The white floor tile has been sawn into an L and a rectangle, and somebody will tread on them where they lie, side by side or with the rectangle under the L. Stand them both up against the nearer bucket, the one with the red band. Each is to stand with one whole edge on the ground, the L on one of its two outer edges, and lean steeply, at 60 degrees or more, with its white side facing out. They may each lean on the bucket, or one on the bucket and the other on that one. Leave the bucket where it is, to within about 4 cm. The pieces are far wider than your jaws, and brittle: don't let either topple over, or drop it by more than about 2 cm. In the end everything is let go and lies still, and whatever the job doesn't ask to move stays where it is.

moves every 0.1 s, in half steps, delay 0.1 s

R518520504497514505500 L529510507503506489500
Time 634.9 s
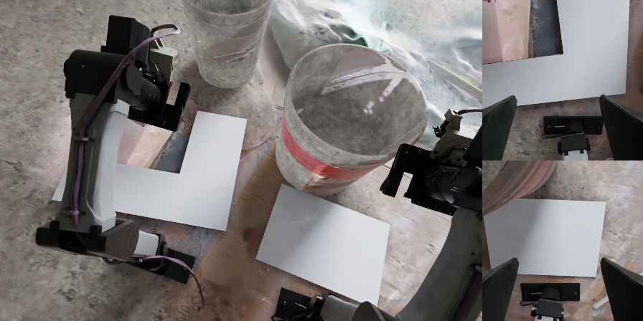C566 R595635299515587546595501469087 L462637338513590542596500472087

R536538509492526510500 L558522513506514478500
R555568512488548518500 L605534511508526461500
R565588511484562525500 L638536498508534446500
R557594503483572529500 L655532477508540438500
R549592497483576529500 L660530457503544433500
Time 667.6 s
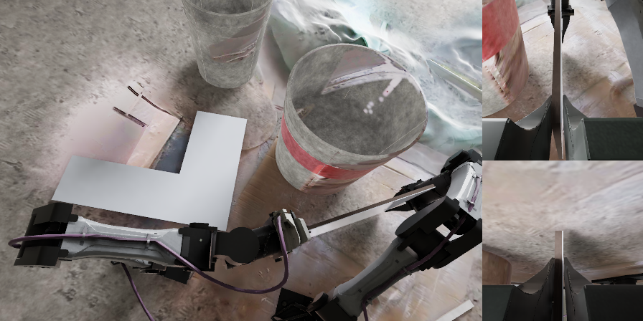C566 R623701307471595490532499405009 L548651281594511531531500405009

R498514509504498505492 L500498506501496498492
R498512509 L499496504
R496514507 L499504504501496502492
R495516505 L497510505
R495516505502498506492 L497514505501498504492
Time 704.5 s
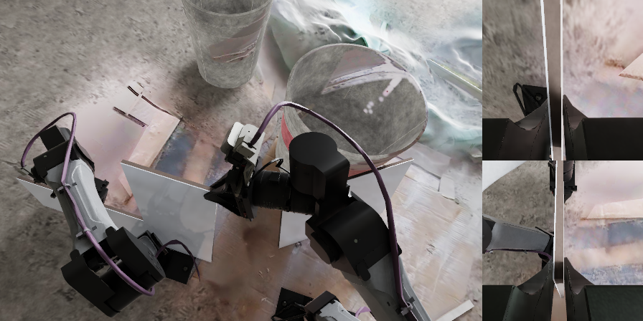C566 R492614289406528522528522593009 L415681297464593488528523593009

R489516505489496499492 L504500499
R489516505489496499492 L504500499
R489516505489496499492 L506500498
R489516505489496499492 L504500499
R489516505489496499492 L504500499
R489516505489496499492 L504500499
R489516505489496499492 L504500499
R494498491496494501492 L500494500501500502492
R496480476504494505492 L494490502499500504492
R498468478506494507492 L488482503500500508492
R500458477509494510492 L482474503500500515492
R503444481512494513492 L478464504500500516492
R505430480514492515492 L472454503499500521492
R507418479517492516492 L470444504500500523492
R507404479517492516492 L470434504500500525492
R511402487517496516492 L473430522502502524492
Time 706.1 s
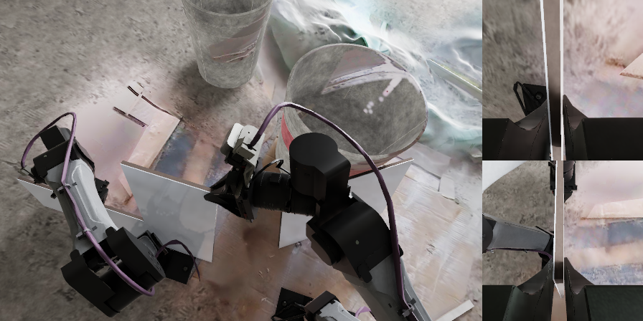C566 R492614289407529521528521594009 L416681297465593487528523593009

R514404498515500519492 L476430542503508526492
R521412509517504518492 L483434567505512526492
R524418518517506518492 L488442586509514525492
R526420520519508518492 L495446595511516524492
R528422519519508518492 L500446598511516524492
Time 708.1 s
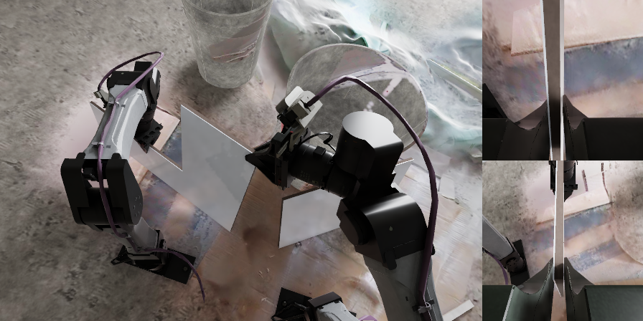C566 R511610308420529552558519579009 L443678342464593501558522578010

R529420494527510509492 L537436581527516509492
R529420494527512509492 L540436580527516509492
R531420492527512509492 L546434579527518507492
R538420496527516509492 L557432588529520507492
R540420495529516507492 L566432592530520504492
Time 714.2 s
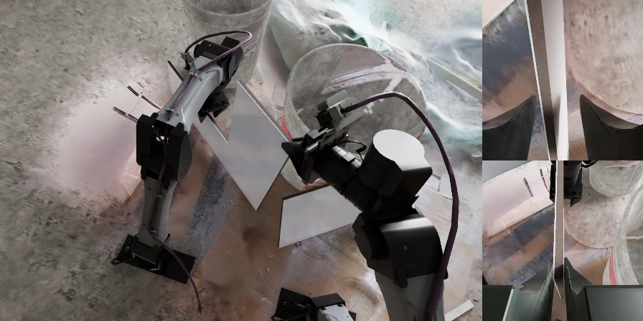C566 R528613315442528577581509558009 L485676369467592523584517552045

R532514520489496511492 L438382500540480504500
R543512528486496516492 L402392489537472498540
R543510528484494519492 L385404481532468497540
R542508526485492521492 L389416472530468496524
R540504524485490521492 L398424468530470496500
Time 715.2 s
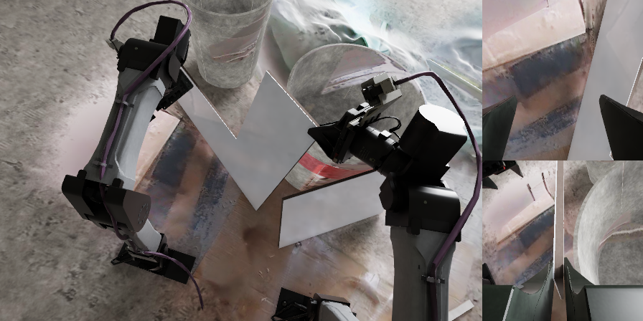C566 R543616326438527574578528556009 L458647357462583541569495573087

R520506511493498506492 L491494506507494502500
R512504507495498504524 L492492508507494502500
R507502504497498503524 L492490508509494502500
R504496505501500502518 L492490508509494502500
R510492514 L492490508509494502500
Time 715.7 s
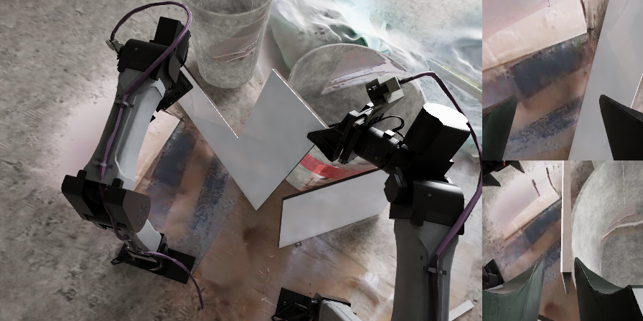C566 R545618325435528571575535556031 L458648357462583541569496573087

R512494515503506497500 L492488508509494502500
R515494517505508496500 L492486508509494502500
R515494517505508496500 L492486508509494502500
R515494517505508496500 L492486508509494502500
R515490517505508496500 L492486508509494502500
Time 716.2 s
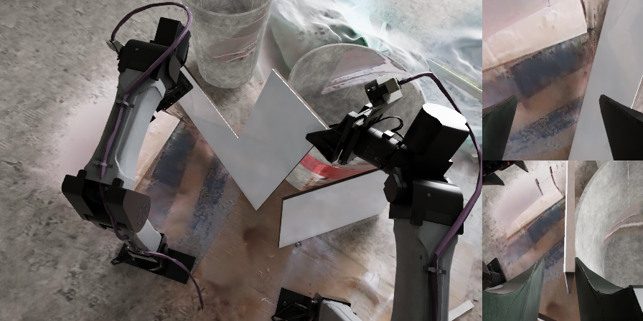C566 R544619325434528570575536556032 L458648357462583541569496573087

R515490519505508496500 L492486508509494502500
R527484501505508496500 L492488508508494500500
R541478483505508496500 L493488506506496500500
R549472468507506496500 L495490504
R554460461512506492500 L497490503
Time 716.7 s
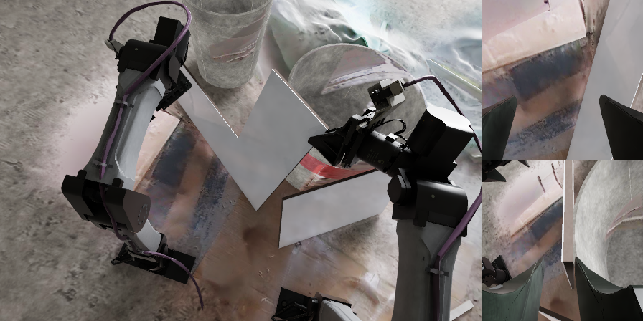C566 R547620321434530569574541553031 L457648358460582542567495574087

R541438445518504489500 L499490502
R528420428522504488500 L499490502
R503418429527502484540 L499490502
R485428438527502484540 L499492502
R491450467521502486537 L499492502
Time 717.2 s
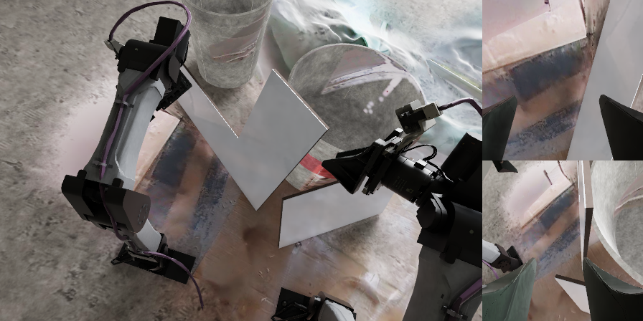C566 R550613307434529569574541553060 L457648358460582542567495574087

R504470493513506488516 L499492502
R511480509510506491509 L499492502
R514484513508506492500 L499492502
R514484513508506492500 L499492502
R514484513508506492500 L499494502
R514484513508506492500 L499494502
R514484513508506492500 L499494502
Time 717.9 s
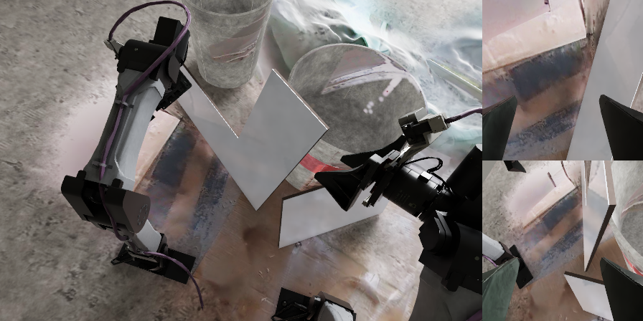C566 R548609303434527570574538555086 L457647358460582542567495574087

R514488513508506492500 L499494502
R513496511504506493500 L499494502
R511500509502506493500 L499494502
R509498510503506495500 L499494502
R508498508503506495500 L499494502
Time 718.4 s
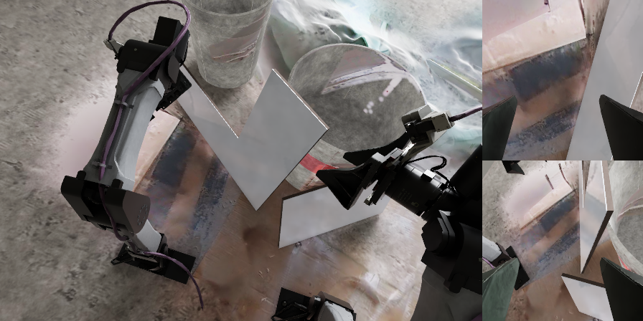C566 R548608303435527571575535556086 L457647358460582542567494574087

R508500508501506496500 L501494502
R508498508503506495500 L501494502
R508498506503504497500 L501494502
R508498506 L501494502
R506498507 L501494502
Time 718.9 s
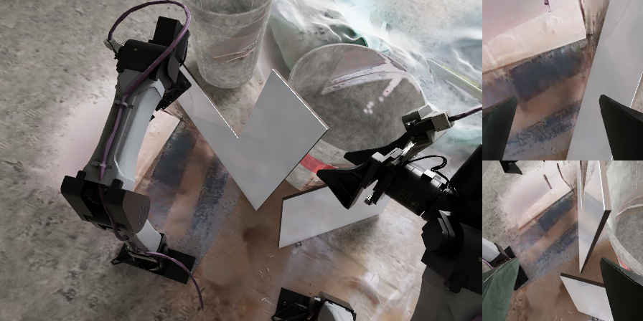C566 R549608304435527571576535555086 L457647358460582542567494574087

R506498507 L501494502
R505498505
R505498505
R505498505
R505498505
R504498505
R504498505
R505498505
R505498505
R505498505
R505498505
R505498505
R505498505
R504498505
R504498505
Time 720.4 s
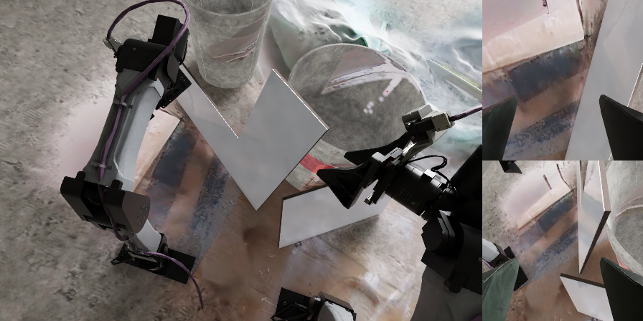C566 R549608304435527571576534556086 L457646358460581543567493574087

R503500503
R505502503
R505502503
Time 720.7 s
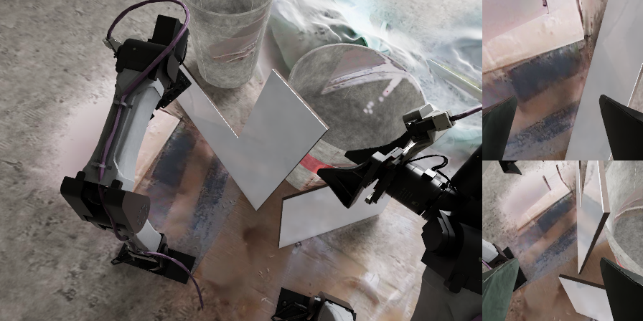C566 R549608304435527571576534556086 L457646358460581543567493574087

done
